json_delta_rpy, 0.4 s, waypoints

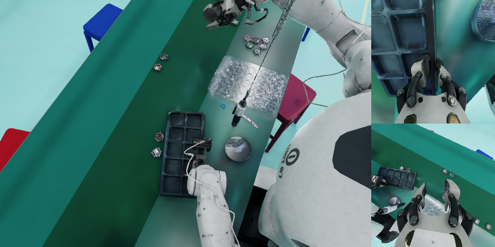R 453 -429 355, 70 39 -60, 50 -86 2, 42. L 292 -33 46, 17 -36 -92, -94 -32 -4, 12. Camera 258 186 962, 16 -37 -92, -91 -41 0

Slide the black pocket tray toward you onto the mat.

{"right": {"position": {"x": -15.0, "y": 19.7, "z": -40.6}, "rotation": {"roll": -3.1, "pitch": 2.8, "yaw": 8.7}, "grip": 0.33}, "left": {"position": {"x": -16.7, "y": -13.7, "z": -22.0}, "rotation": {"roll": -0.1, "pitch": 0.9, "yaw": -0.3}, "grip": 0.00}}
